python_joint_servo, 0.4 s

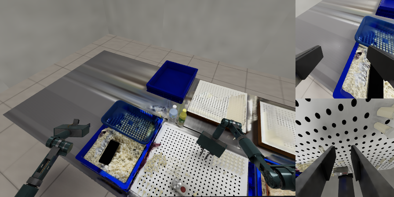R joints -67 77 89 -42 24 85 30, 466 -367 65, -29 23 -93, -66 -75 2, 27. L joints -79 -89 104 -102 16 45 -17, 596 406 230, 74 0 -68, -3 -100 -3, 80. Torso joints 392. Base. Camera 106 0 982, 69 -1 -72, -1 -100 0
right.servo_j([-1.175, 1.344, 1.551, -0.736, 0.416, 1.483, 0.515])
right.gripper.move(0.027)
left.servo_j([-1.381, -1.553, 1.806, -1.772, 0.277, 0.787, -0.297])
left.gripper.move(0.080)
torso.move(0.392)
base.move(0.000, 0.000, 0.000)

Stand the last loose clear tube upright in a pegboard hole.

right.servo_j([-1.048, 1.511, 1.708, -0.459, 0.192, 1.367, 0.446])
right.gripper.move(0.026)
